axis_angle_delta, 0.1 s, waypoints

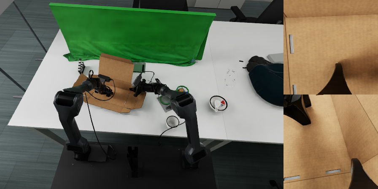R 431 67 48, 32 76 -56, 93 -37 2, 25. L 391 250 16, 29 -8 -95, -28 -96 0, 60. Camera -167 -20 934, 52 2 -85, 7 -100 2

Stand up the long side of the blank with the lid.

right position: -1.6 1.7 0.4; rotation: 0.36 0.12 0.92 3.8; gripper: 2.4
left position: -1.3 -0.4 -1.6; rotation: 0.15 0.93 -0.33 3.5
